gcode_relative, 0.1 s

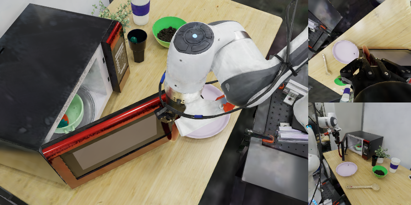R 426 307 242, 6 -7 -100, 67 74 -1, 23. Camera 339 714 972, 19 -50 -84, -94 -35 0

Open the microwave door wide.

G91 G1 X-7.8 Y10.4 Z0.3 A0.1 B0.1 C-2.4 S0.1
